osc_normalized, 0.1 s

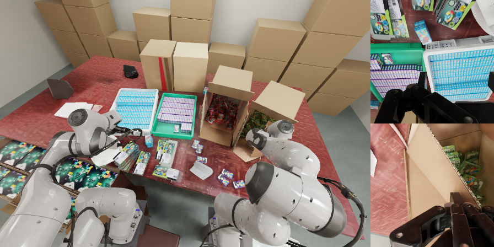R 486 -561 273, 44 -22 -87, 70 69 18, 0. L 353 360 394, 47 2 -88, 2 100 3, 88. Camera -114 -45 1078, 64 4 -77, 9 -100 2

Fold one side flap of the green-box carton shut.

[0.036, -0.008, 0.000, 0.016, -0.007, -0.031, 1.00, 0.000, 0.000, 0.000, 0.000, 0.000, 0.000, -0.99]
